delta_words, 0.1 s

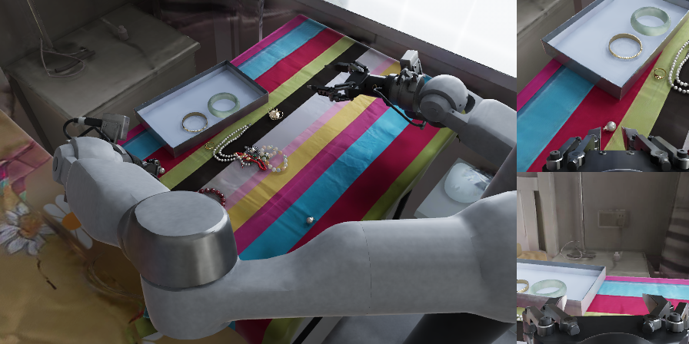R 147 728 869, -82 24 52, 53 0 85, 88. L -230 783 633, 12 77 63, 98 0 -19, 24. Camera 841, 0 79 62, 100 0 0

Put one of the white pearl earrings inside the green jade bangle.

L right 2 down 3 away 3 tipnear 1 ccw 6 tipright 1 open 1
